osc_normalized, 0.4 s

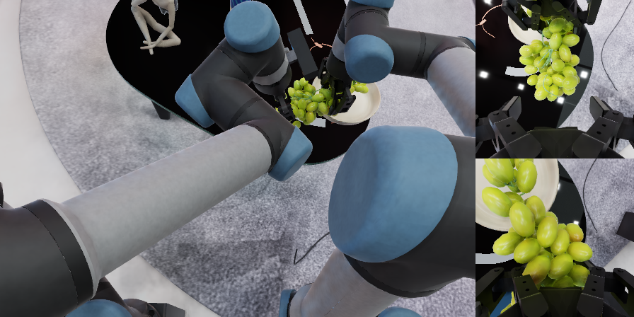R 525 -191 148, -15 5 -99, -96 -26 13, 44. L 483 -65 224, 22 -29 -93, -94 -32 -13, 85. Camera 21 37 882, 43 -1 -90, 2 -100 2

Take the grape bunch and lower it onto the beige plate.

[0.455, -0.494, -0.201, 0.073, -0.179, -0.050, 0.89, -0.001, 0.000, 0.003, 0.000, 0.000, 0.000, -1.00]
